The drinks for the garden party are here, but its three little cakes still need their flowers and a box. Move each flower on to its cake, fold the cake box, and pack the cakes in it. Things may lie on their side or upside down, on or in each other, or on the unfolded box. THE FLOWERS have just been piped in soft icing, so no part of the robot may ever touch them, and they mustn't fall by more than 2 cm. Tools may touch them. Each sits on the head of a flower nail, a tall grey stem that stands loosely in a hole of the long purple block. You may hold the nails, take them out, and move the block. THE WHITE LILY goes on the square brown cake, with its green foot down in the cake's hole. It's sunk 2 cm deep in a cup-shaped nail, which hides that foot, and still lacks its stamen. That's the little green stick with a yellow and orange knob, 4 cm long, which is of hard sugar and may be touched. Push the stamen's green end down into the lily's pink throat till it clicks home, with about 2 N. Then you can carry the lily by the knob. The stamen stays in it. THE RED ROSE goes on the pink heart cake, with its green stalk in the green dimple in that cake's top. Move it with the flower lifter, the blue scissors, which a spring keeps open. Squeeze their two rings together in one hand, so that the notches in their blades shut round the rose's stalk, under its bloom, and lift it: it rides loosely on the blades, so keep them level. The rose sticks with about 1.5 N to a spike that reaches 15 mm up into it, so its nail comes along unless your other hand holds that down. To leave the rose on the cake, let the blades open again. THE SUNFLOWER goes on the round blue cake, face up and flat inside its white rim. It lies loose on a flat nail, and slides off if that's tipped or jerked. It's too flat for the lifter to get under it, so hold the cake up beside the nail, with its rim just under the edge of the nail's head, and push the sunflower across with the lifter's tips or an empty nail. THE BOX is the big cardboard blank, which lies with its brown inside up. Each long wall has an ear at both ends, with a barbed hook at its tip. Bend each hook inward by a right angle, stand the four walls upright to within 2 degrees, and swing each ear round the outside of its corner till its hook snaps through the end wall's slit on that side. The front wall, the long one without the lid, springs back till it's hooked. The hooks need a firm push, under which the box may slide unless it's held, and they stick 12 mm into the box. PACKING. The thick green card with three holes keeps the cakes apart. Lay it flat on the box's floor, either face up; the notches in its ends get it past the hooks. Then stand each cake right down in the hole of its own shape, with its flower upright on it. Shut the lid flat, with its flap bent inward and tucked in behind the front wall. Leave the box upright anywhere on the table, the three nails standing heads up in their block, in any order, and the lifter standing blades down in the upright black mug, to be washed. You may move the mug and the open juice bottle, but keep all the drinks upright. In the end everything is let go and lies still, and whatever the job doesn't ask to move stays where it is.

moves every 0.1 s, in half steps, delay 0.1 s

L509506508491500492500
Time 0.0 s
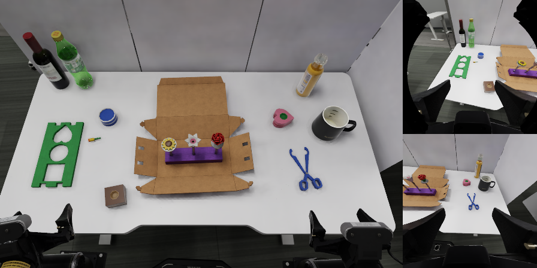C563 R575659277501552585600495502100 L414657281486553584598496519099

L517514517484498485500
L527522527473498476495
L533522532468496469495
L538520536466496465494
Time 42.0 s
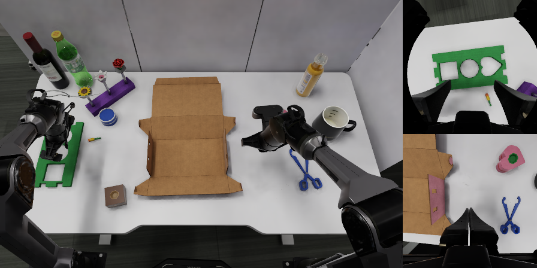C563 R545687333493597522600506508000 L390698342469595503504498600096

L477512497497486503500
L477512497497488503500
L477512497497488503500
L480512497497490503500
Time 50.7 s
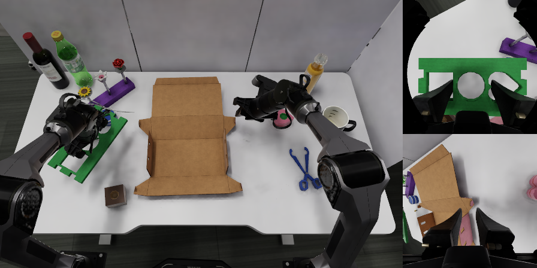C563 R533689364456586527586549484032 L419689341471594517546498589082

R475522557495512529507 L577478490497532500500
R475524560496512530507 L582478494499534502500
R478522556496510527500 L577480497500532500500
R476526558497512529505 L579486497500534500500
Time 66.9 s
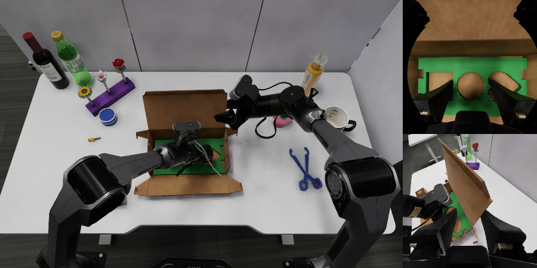C563 R516674355425562526544517588050 L492712337498594533600499507082

R494478501501496506500 L455560464483496517500
R497480513495502509500 L455560464483496517500
R522482528490506510500 L455560464483496517500
R548490536487508510500 L455560464483496517500
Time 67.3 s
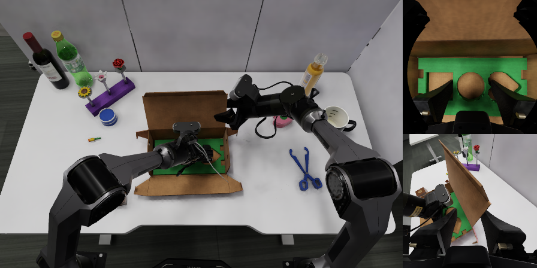C563 R516673356424560525544518588050 L492712337498594533600499507082

R559496532488506508500 L453560462483496517500
R555498524492504504500 L455560464483496517500
R538510507499498494490 L455560464483496517500
R527522498503496487490 L455560464483496517500
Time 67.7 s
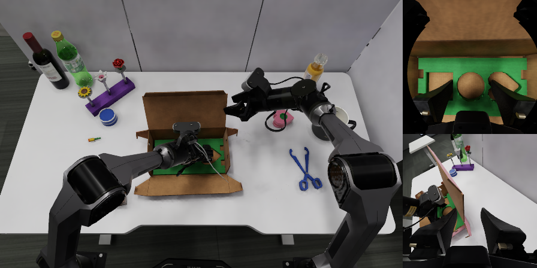C563 R525674361425561526548524584046 L492712337498594533600499507082

R523540493506494477479 L453560462483496517500
R525552492508492471484 L453560462483496517500
R519542495507494475492 L455560464483496517500
R515536497509494476484 L455560464483496517500
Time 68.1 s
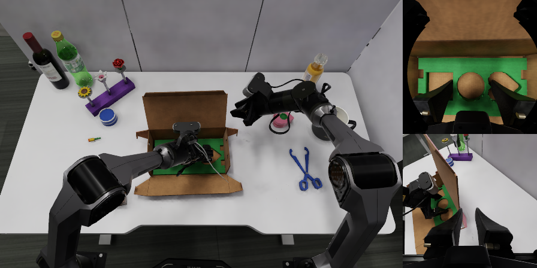C563 R529681359432569525548516586025 L492712337498594533600499507082

R512532497509494479484 L453560462483496517500
R511532496508494481491 L455560464483496517500
R512526497507494482500 L455560464483496517500
R507516498504496488500 L453560462483496517500
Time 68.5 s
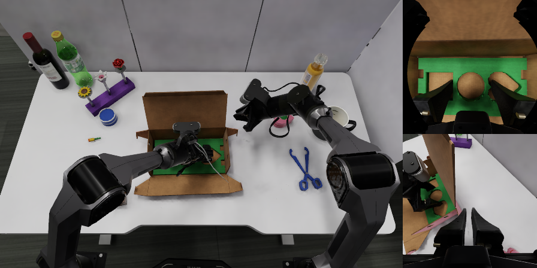C563 R530686359439575525547508588010 L492712337498594533600499507082

R507514498505496491490 L453560462483496517500
R507514498503496493490 L455560464483496517500
R507514498505496491500 L455560464483496517500
R506516499504496488500 L455560464483496517500
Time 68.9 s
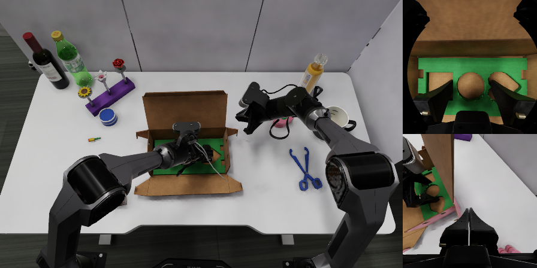C563 R531688358443578525546505588000 L492712337498594533600499507082

R507516498504496488500 L453560462483496517500
R504512498503498493500 L453560462483496517500
R503506500 L453560462483496517500
L455560464483496517500
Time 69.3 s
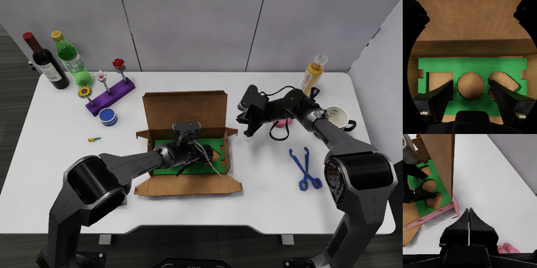C563 R532690358446580526545502589000 L492712337498594533600499507082

L453560462483496517500
L455560464483496517500
L455560464483496517500
L455560464483496517500
L455560464483496517500
L455560464483496517500
R493514499 L455560464483496517500
R486528502 L455560464483496517500
R479540494 L455560464483496517500
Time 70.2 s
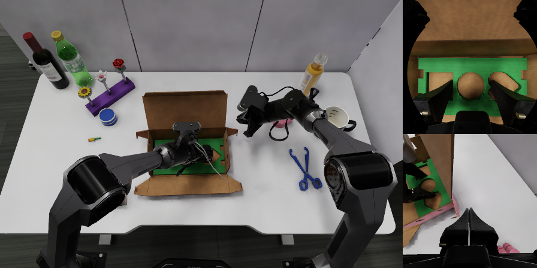C563 R532692358447581526545500589000 L492712337498594533600499507082

R476546486 L453560462483496517500
R482532475 L455560464483496517500
R489516468 L455560464483496517500
R496504466 L455560464483496517500
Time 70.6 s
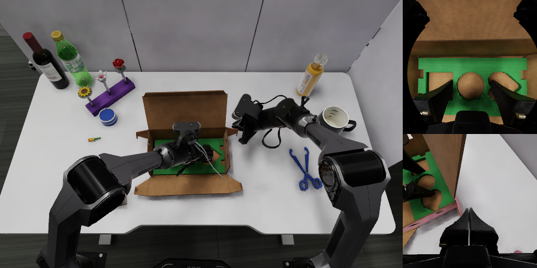C563 R529699354447581525545501590000 L492712337498594533600499507082

R496494466 L455560464483496517500
R491490467 L455560464483496517500
R488492467 L453560462483496517500
R483494466 L455560464483496517500
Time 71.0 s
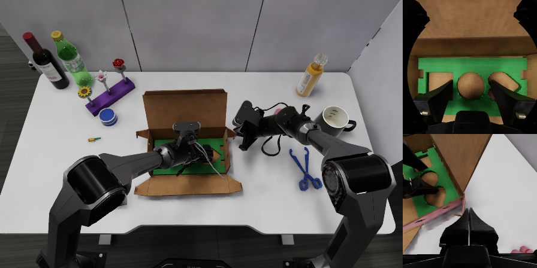C563 R529699350448581528546499589000 L492712337498594533600499507082

R479494465 L455560464483496517500
R474494466 L455560464483496517500
R471494466497496503500 L453560462483496517500
R462492464495492506500 L471556466487500513500
